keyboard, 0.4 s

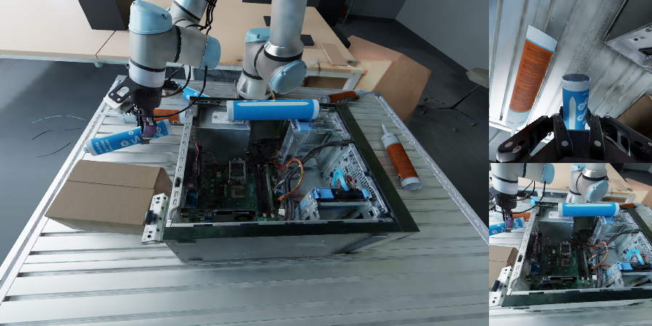R -261 440 414, -30 94 -17, 49 0 -87, 48. Camera 486, 8 80 60, 100 -10 0

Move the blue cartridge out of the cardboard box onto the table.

> a4 f14 s2 e4 x12
